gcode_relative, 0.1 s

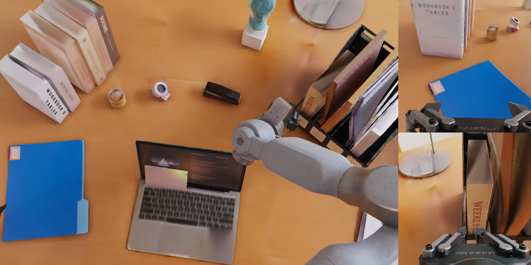R 605 -360 187, 62 -48 -63, -62 -78 -2, 13. L 291 452 152, 73 -32 -60, -38 -92 3, 102. Camera 58 -128 1302, 37 3 -93, 8 -100 0

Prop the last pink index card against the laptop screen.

T1 G91 G1 X3.6 Y-7.0 Z-15.1 A-0.8 B-0.9 C0.1 S12.3
